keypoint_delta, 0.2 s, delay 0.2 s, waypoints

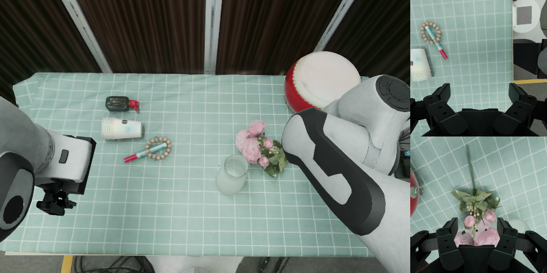R 257 713 243, -13 99 7, -41 1 -91, 58. L -261 602 122, 1 100 -3, -9 -3 -100, 85. Camera 896, 1 94 35, 100 -1 0

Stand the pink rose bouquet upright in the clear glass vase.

R500515509498500499495499500
